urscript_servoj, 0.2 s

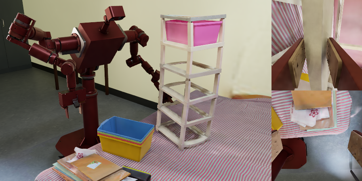R joints 58 50 -40 -100 101 61 52, 331 -408 397, -2 0 -100, 1 -100 0, 74. L joints 74 70 -83 -91 -120 6 16, 312 455 213, 89 -21 -41, 40 -9 91, 22. Camera 1510 -999 1000, -70 63 -34, 67 75 0
servoj([1.0071, 0.8679, -0.6905, -1.7460, 1.7595, 1.0732, 0.9042]) # right
rq_move(0) # right
servoj([1.2905, 1.2166, -1.4524, -1.5824, -2.0999, 0.1017, 0.2722]) # left
rq_move(179) # left

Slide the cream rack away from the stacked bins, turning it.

servoj([1.2724, 1.2204, -1.4098, -1.5932, -2.1018, 0.0414, 0.2680]) # left
rq_move(255) # left
